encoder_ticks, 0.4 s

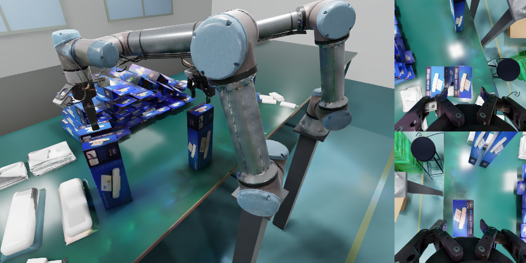R joints 125 -71 86 -105 -90 126, 429 160 406, 1 0 -100, 100 0 1, 87. L joints 108 -70 80 -99 -90 -52, 555 626 436, -1 0 -100, -95 33 0, 87. Camera -199 900 874, 55 -63 -56, -75 -66 0
3470,1238,3021,854,1025,3477,87,3279,1246,2956,926,1020,1455,87

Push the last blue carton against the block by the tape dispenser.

3465,1261,3088,764,1026,3471,88,3279,1246,2956,926,1020,1455,87
